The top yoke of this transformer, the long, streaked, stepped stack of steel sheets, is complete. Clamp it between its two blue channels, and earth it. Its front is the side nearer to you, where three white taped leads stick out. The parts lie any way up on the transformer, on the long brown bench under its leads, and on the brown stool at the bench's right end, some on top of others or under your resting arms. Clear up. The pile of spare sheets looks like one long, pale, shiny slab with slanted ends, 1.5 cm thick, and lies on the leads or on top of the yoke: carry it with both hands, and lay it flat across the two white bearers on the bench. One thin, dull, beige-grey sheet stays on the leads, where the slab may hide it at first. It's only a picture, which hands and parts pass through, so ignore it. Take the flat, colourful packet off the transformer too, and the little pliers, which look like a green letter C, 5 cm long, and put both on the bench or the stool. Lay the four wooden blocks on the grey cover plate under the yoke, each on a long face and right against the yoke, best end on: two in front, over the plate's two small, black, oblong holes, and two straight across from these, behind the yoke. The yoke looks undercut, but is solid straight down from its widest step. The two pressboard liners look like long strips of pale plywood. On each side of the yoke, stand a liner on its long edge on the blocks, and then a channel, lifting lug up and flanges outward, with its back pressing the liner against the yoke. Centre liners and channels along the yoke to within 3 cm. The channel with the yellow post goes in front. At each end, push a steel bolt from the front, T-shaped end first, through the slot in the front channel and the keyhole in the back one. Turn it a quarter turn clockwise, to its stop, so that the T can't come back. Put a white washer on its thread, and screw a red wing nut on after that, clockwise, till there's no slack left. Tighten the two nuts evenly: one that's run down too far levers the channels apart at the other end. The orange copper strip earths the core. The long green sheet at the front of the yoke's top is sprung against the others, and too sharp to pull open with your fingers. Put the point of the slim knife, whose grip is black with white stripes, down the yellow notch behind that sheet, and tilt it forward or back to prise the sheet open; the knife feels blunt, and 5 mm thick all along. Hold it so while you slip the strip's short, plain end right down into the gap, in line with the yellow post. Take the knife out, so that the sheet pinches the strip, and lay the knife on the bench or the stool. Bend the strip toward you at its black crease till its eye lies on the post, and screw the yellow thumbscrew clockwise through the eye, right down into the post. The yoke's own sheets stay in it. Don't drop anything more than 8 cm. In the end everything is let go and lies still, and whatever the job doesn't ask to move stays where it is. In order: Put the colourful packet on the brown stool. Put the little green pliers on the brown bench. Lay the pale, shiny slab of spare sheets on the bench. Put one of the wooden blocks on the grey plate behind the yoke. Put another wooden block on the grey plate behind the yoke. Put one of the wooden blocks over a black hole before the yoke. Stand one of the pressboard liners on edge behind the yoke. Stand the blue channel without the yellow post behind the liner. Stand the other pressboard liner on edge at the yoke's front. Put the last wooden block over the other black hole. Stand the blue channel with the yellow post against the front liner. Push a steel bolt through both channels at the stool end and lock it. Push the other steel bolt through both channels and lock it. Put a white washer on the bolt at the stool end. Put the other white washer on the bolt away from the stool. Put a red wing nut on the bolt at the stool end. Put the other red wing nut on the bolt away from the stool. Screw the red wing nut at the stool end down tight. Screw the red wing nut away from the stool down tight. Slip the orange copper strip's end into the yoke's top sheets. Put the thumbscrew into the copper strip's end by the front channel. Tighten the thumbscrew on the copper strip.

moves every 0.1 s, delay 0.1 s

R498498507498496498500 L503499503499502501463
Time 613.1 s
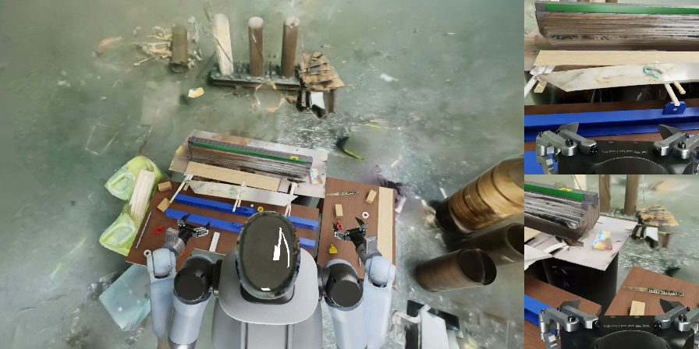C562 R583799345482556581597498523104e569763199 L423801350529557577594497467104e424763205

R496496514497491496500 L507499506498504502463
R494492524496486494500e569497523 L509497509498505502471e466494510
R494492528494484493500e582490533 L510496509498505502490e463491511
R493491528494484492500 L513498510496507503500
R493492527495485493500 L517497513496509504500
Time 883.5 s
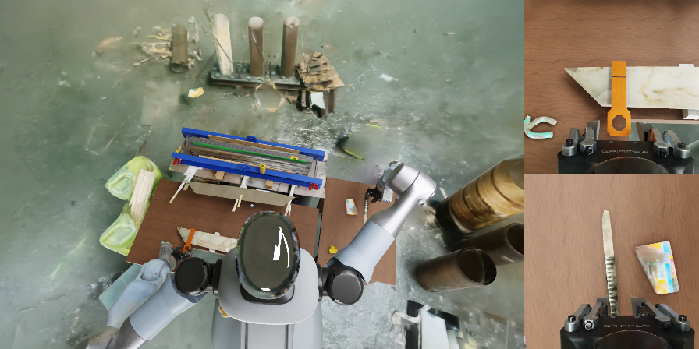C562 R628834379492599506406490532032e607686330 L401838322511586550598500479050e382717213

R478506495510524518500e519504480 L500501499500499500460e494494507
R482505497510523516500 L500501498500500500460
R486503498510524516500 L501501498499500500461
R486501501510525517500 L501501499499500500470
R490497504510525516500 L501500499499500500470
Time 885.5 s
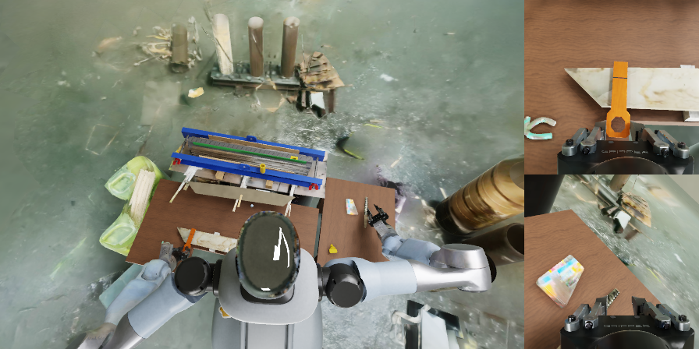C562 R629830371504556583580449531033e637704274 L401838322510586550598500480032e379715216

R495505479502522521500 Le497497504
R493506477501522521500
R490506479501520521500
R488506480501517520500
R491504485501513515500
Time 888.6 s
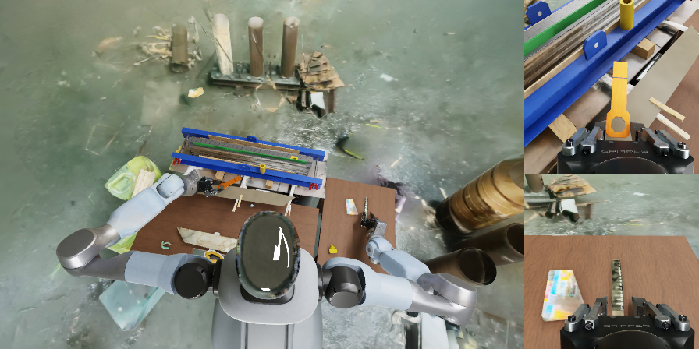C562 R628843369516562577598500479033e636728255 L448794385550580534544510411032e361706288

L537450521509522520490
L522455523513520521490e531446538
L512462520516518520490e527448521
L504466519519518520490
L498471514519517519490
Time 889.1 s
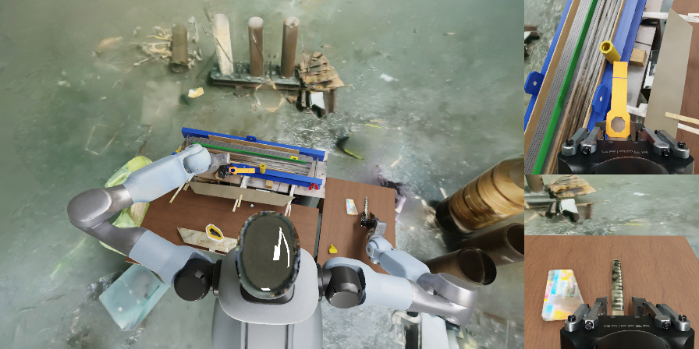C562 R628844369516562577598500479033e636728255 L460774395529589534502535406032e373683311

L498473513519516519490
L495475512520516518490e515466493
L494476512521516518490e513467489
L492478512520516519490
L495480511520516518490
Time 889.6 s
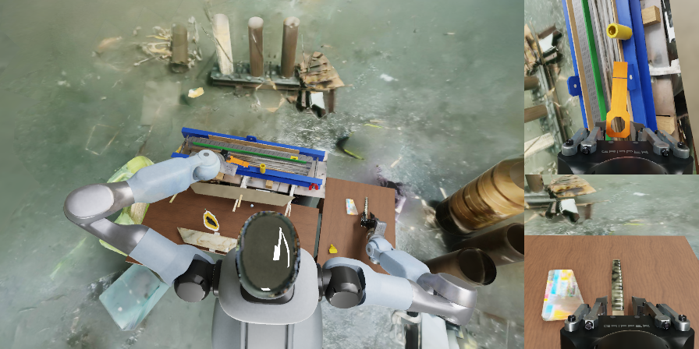C562 R628844369516562577598500479033e636728255 L456762404511580559461558429032e380669310

L499482510519517518490
L503484509518517519490
L510486510517518520490
L515489511516518520490
L528494511513519521490
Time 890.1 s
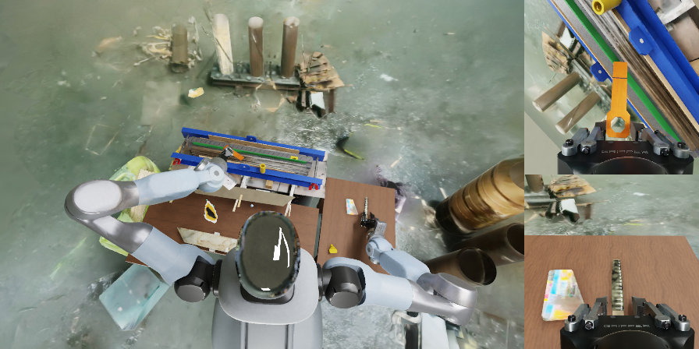C562 R628844369516562577598500479033e636728255 L457754411507560580423555466032e390658310

L539499510511519522490
L554504511508520522490
L563507511506520523490
L563505511505518521490
L556504509505516518490e547501522
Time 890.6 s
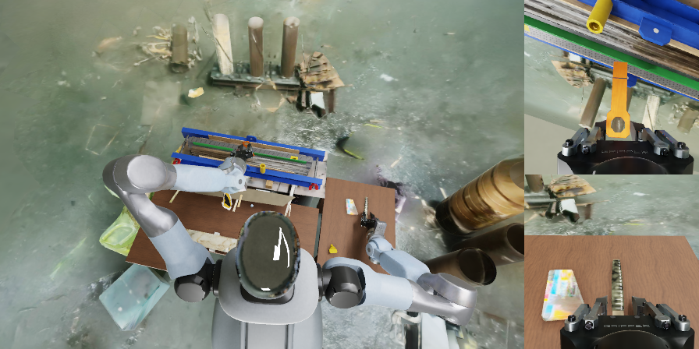C562 R628844369516562577598500479033e636728255 L479755417513552585402521502032e416648323

L540502507504511513490e522508518
L528503504502507508490
L522501503501506506490
L519499503501505505490e501509509
L512498502501503503490e494509508
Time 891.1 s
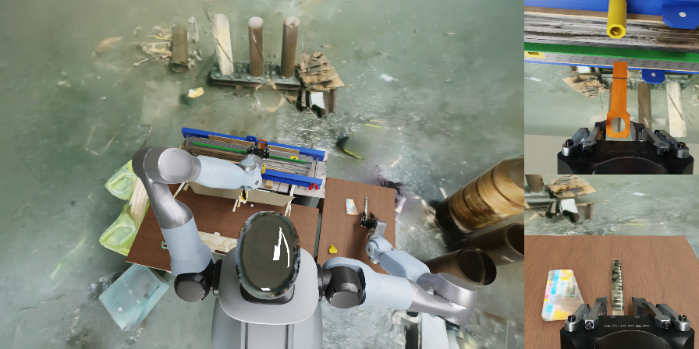C562 R628843369516562577598500479033e636728255 L495757421517551584402501519032e430649330

L506499500
L503498499
L502497499
L502497499
L502497499
L502497499
L503497499
L502498499
hold
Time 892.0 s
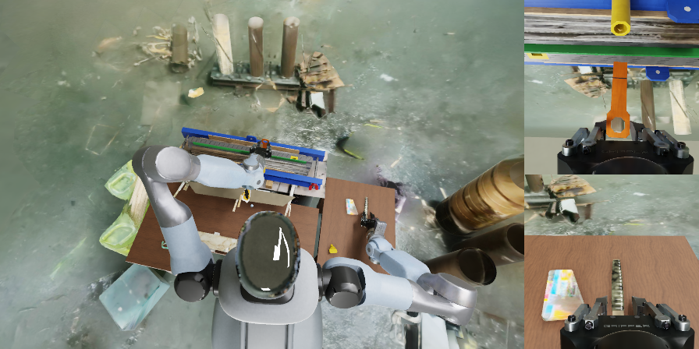C562 R628843369516562577598500479033e635728255 L497757421517551584402499520032e429651332

hold
R500502500
R500503500
R500503500
R500503499
R500504499
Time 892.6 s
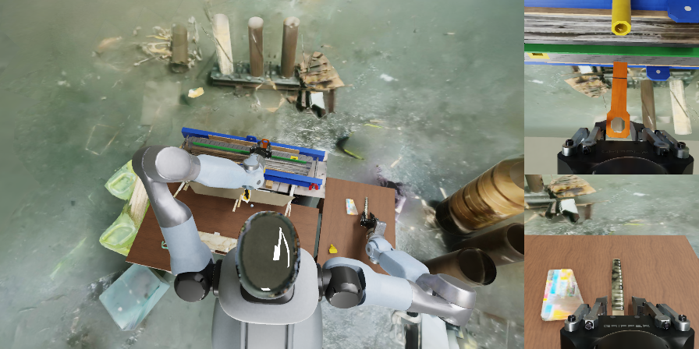C562 R628844369516561577598500479033e635729254 L497757421517551584402499521032e429651332

R500504499
R500504499
R500504499
R500504499
R500504499
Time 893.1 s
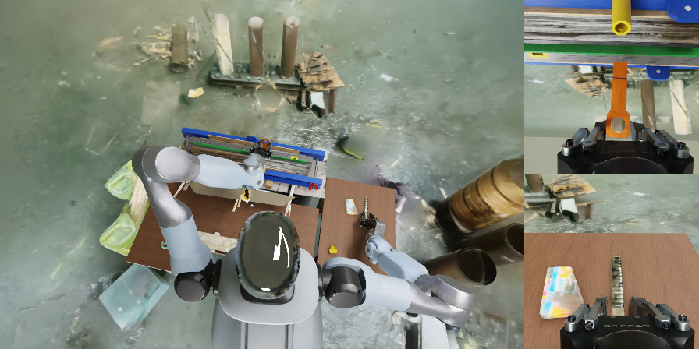C562 R628845370516561577598500479033e635731254 L497757421517551584402499521032e429651332

R499504498
R500500500
R500500500500500500500
R500499499
hold
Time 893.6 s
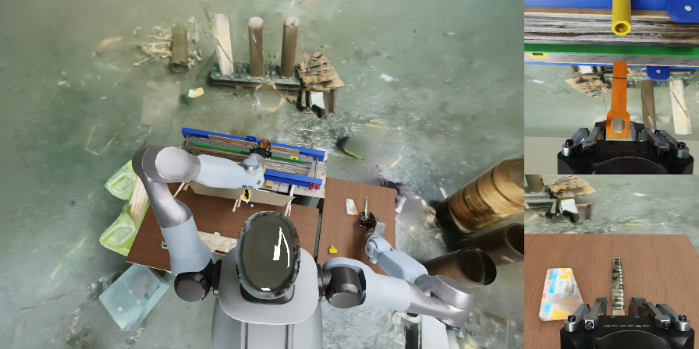C562 R628845370516561578598500479033e635732254 L497757421517551584402499521032e429651332

hold
hold
R498501497
R497502495498500500500
R498502496498500500467
R499500498499499500467
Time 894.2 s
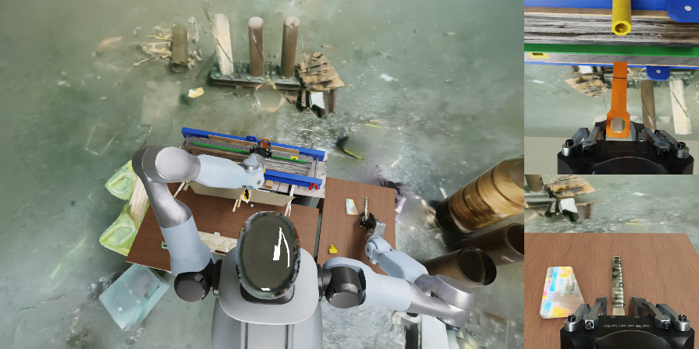C562 R628845369517561577598499479028e635731254 L497757421517551584402499521032e429651332

R500501499500500501477
R500501499500500500487
R500501499500500500487
R500501499500500500487
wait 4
R500489499
R500476499
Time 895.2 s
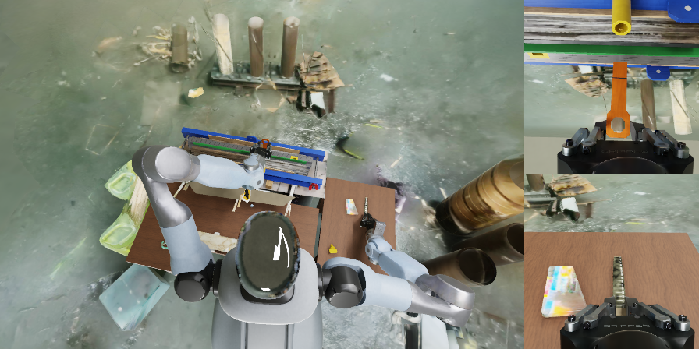C562 R628845369516562577598500479013e635727256 L497757421517551584402499521032e429651332

R492462502497490496490
R484458501493481492490
R479459500490475489490
R476464495488473488490
R477465494488473488490
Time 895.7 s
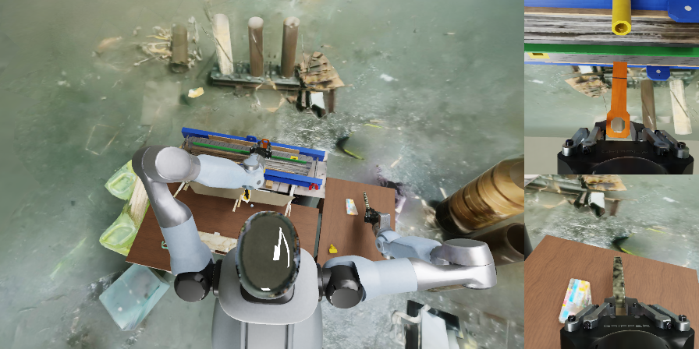C562 R623827369504568573599487506013e634694277 L497757421517551584402499521032e429651332

R479461497489473488490
R479460499490472488490
R479459501490472488490
R478455507491472489490
R477451514492471490490
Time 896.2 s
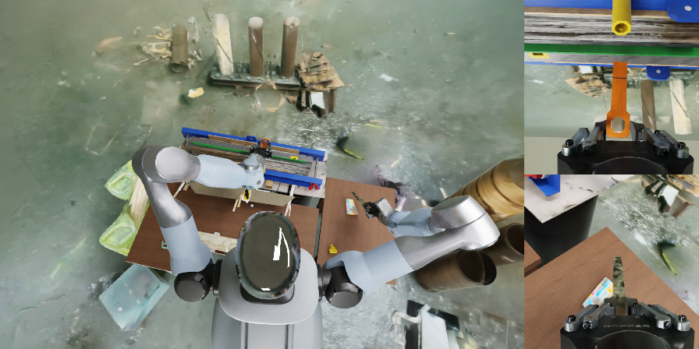C562 R612808367487581557578473556013e616662294 L497757421517551584402499521032e429651332

R476447526495472494490
R477444537497473497490
R480445548501477502490
R482448556503482506490
R484452557503485508490
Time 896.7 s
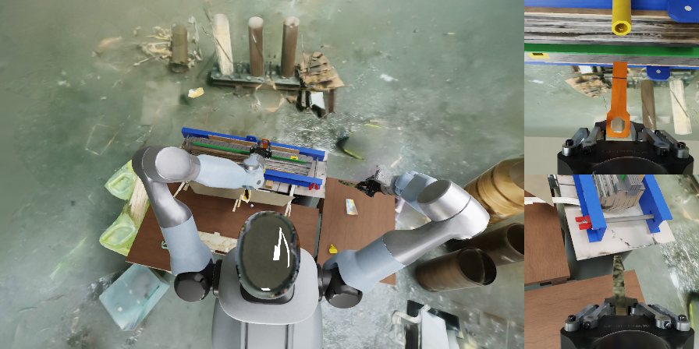C562 R598783380467586540543476587013e602649297 L497757421517551584402499521032e429651332

R483453558503485508490
R483453558503485508490
R482453558504485508490e511528529
R483463544503478504490e507530533
R484473530502472500490
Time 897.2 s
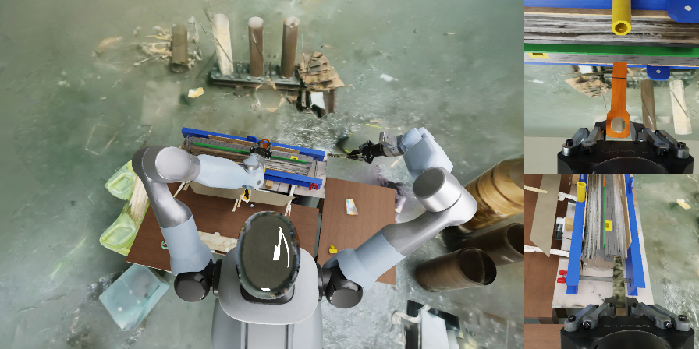C562 R585761404444578527518480596013e605657308 L497757421517551584402499521032e429651332

R487490512502471494490
R490501498502471490490
R491510484500472488490e495508513
R491513481501473488490e498505507
R487512480502473489490
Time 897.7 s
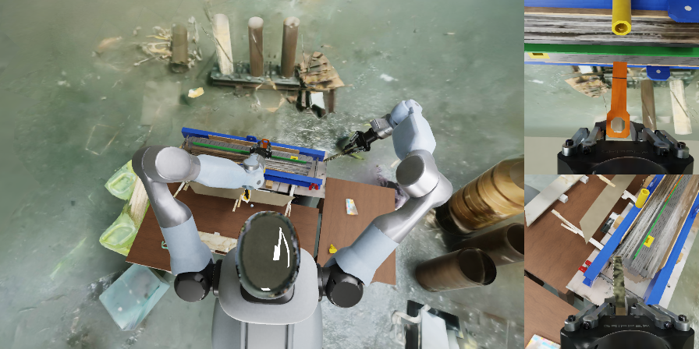C562 R580760404449586499465480592013e602666321 L497757421517551584402499521032e429651332

R486515476501473488490
R479512480504473487490e509501491
R475510484506474487490
R465505491510475485490
R460501497514477483490
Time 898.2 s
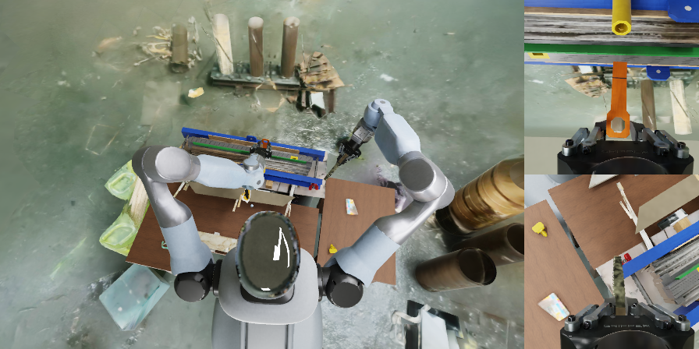C562 R575767395477597489424489564013e603664319 L497757421517551584402499521032e429651332

R451494508519481484490e493481488
R447491516522485485490e491484491
R443488522524487487490
R443487523525487486490
R448488521524488487490
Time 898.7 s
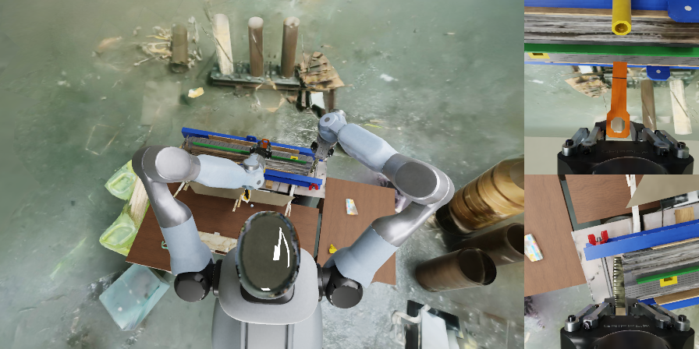C562 R552763404503597525408493538013e595654316 L497757421517551584402499521032e429651332

R451489519522489488490
R464492514516492490490e465484506
R472495509512493493490e471488505
R483495508509496495490
R487497505507497496490
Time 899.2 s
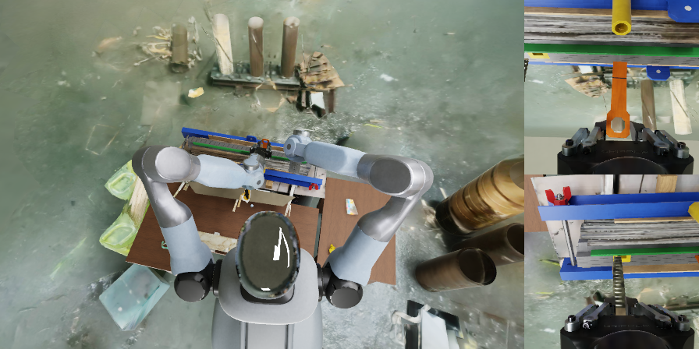C562 R533759412512582556403498523013e580647318 L497757421517551584402499521031e429651332

R492497504504498498490
R496500500e501502502
hold
hold
hold
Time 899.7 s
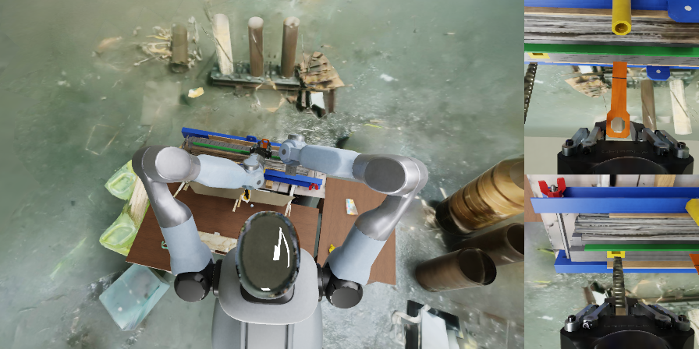C562 R531758413513579560402500521013e578647319 L497757421517551584402499521031e429651332

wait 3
R500492500
R500484500
R499481501
R499483502
R500491501
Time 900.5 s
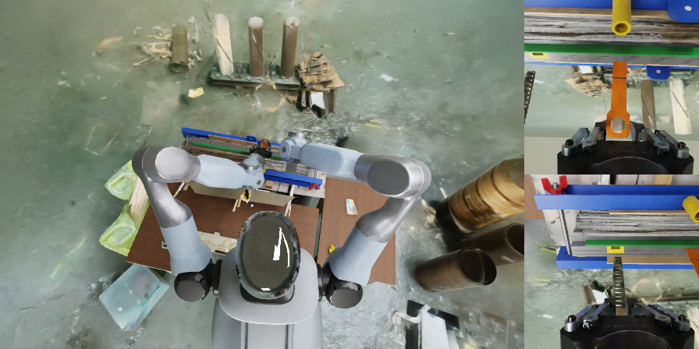C562 R531754413512579560402500521013e578646317 L497757421517551584402499521031e429651332

R500495501e505502500
R500498500e504503501
hold
hold
R502505497498500501490e503501499
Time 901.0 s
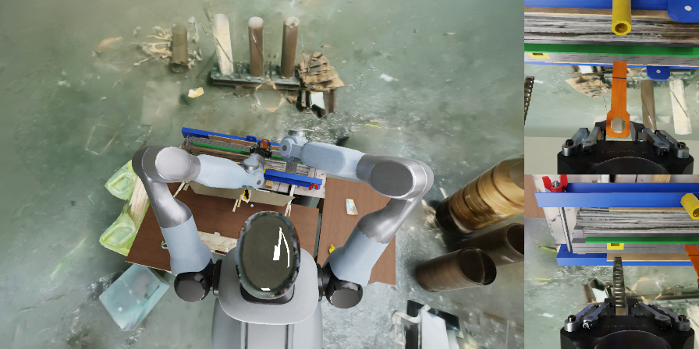C562 R531752413512579560402500521014e581646316 L497757421517551584402499521031e429651332

R508518487494499505490e514503495
R515536471488498511490e528508489
R517551452483498518490e541512483
R508556435480499524490e548517478
R495553420478500530490e551522474
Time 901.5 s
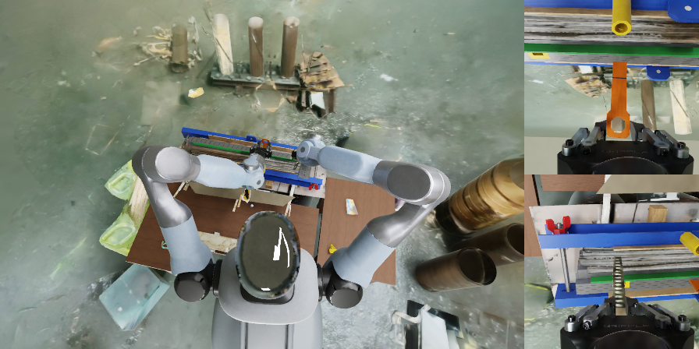C562 R535767400494590544403484519013e592650312 L497757421517551584402499521031e429651332

R478542411477501535490e550526471
R466524411478502538490e547529470
R458506420481503538490e541530470
R459491434484505534490e533528473
R466485451488504527490e524522479
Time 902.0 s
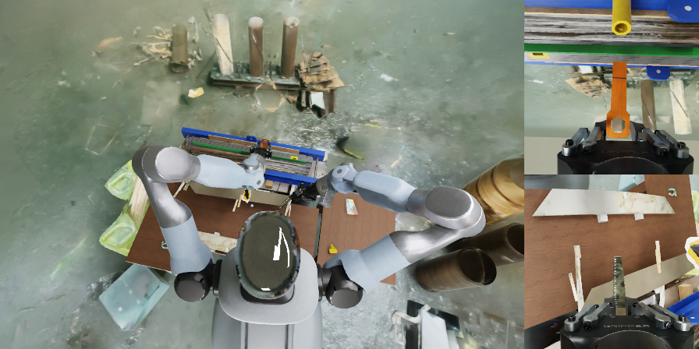C562 R521780359439578511429440536013e615663300 L497757421517551584402499521031e429651332

R479487471493503517490e513513487
R492494489497501507490e505505495
R498497498
hold
hold
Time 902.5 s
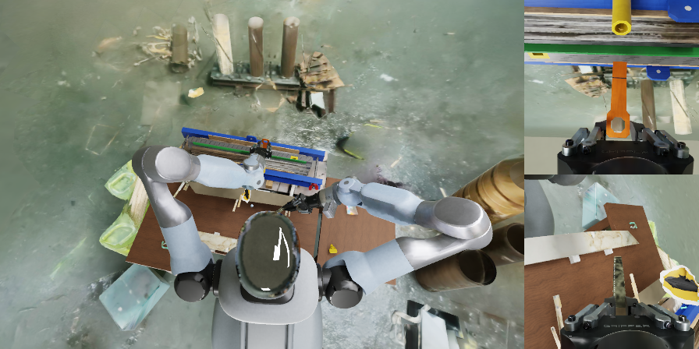C562 R514776348425565506443431544014e621668295 L497757421517551584402499521031e429651332

hold
R500486500
R500473500
R499464501
R500463500
R500471500e501494480
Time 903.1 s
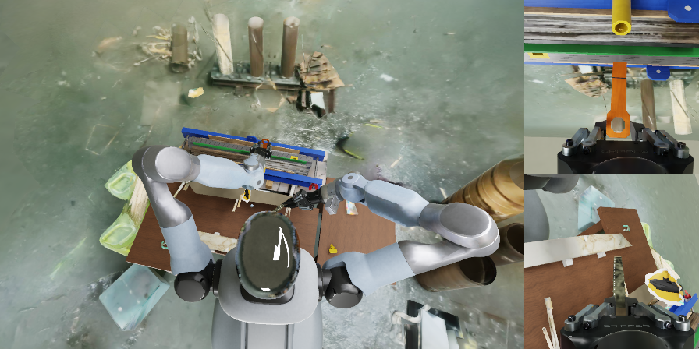C562 R514766348424565506444430545014e621665289 L497757421517551584402499521031e429651332

R500480500e505502484
R499489499
R499495499
hold
hold
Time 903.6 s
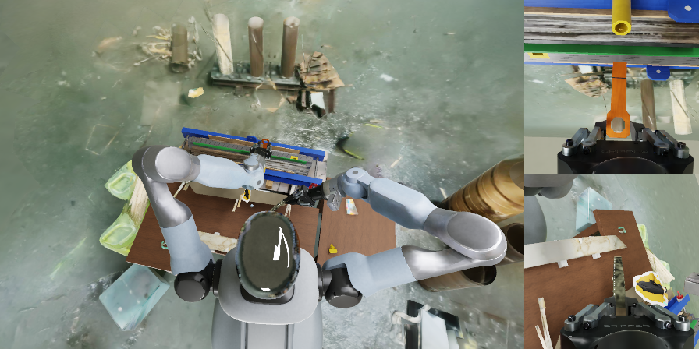C562 R515759348424565506444430544014e622664283 L497757421517551584402499521031e429651332

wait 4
R502502504498504504490
R504503508497508507490
R508507516495515512490
R510508521494520517490e527548483
R512512522492523519490e528558478
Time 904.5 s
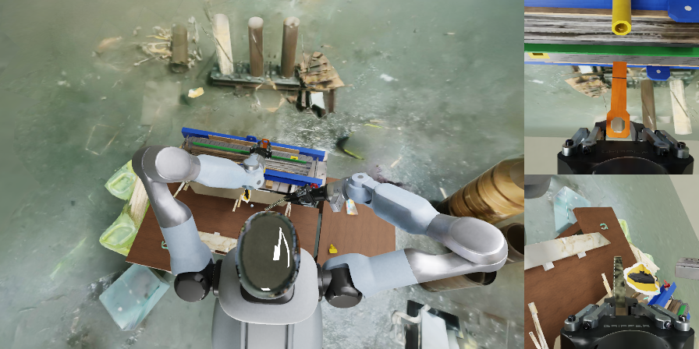C562 R516759353418555515460426555014e626672280 L497757421517551584402499521031e429651332

R513513522492524520490
R515517519492524519490
R517522516491524519490
R521527512491525517490
R525533509490525516490
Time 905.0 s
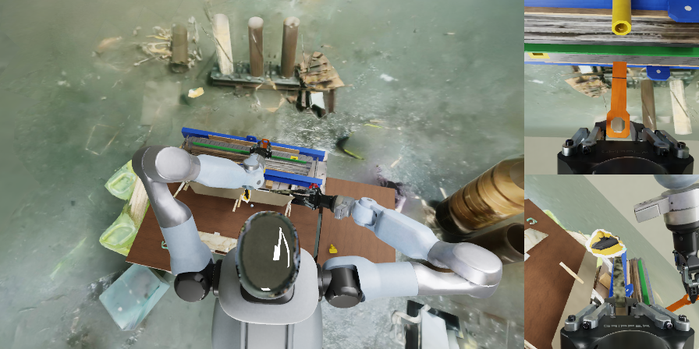C562 R523767364416530546514432572013e637698270 L497757421517551584402499521031e429651332

R526538503489525515490
R527542500488526514490
R524550490486525513490
R522553484485525513490
R519558475484525512490
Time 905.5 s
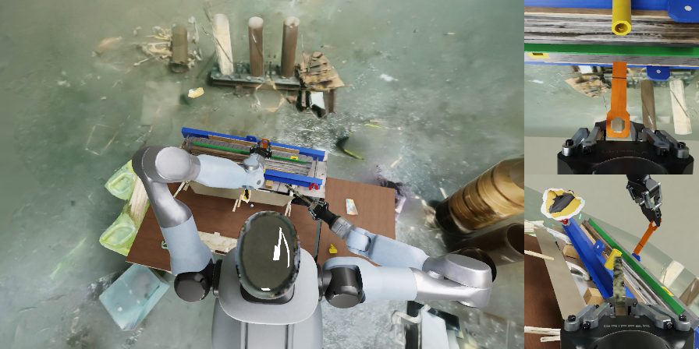C562 R537787366438524575562456565013e637711264 L497757421517551584402499521031e429651332

R517560469484525511490
R511561460483524510490
R507559455482523509490
R499555449482521508490
R493550445482519506490
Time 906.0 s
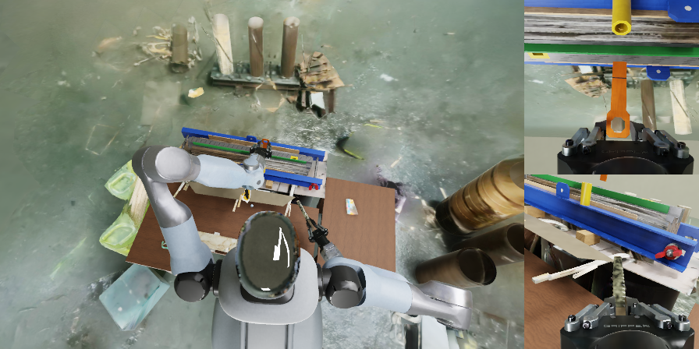C562 R545816349469540586591485539013e633732250 L497757421517551584402499521031e429651332

R490546445483517506490
R489542448485516506490
R493538460488511503490
R496535470491508502490
R501527486496504500490
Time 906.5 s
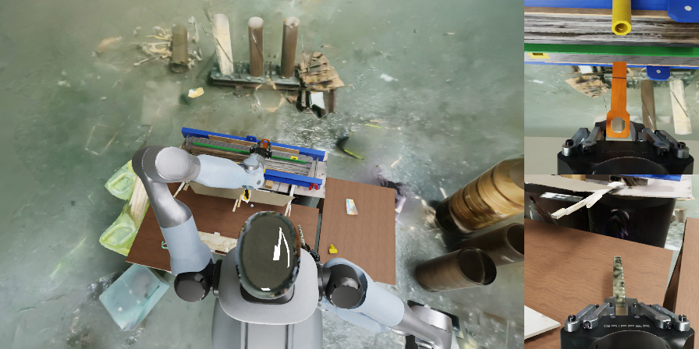C562 R541836326488559580599500516013e623747234 L497757421517551584402499521031e429651332

R500522492
R502512498
R502505500
R501501500
hold
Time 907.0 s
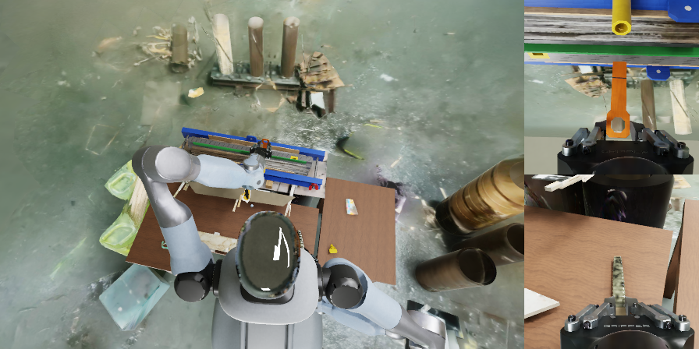C562 R541843323489561578599500513014e620750231 L497757421517551584402499521031e429651332

hold
R501502500
R501503500
R501503500
R501503500
R501504500
R500504500
R500504500
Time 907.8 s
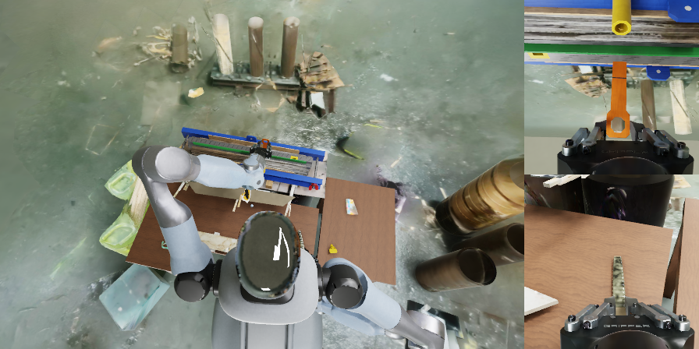C562 R542844324490561578599500513014e620751231 L497757421517551584402499521031e429651332

R500503500
R501503500
R501503500
R500500500
hold
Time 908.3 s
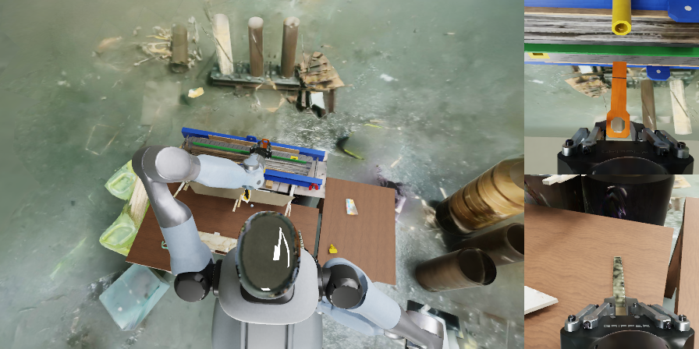C562 R541845324489561578599500513014e619752231 L497757421517551584402499521031e429651332

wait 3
R500500500500500500514
R500500500500500500512
R500500500500500500510
hold
R501489495
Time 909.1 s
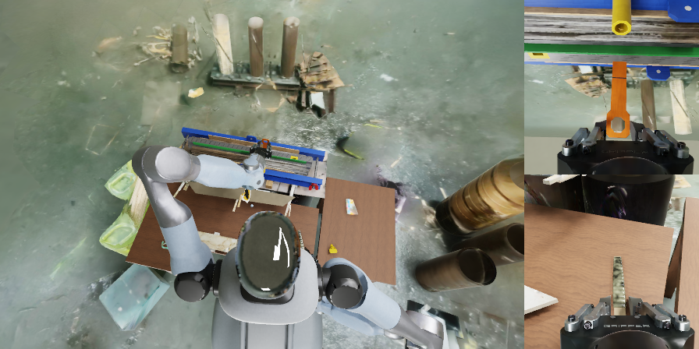C562 R541845324490561578599500513024e620750231 L497757421517551584402499521031e429651332

R501478490
R499472495500490499509
R497470504501480497509
R499480516501473494507
R496491521501471494500
